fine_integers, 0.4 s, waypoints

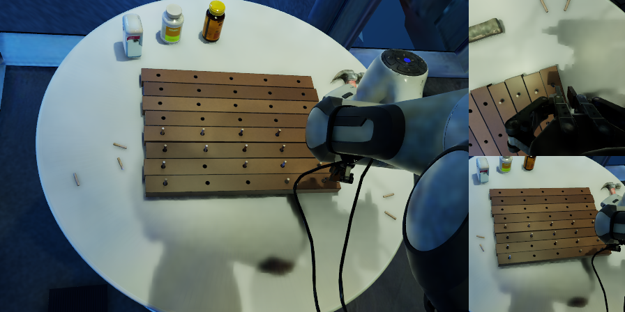R 505 -222 87, -5 -11 -99, -97 25 2, 18. Camera 105 192 850, 48 -22 -85, -6 -98 21
50473,-22228,8745,18638,-23968,844,1789

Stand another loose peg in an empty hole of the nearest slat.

47659,-31480,8102,13023,-22618,3888,1788
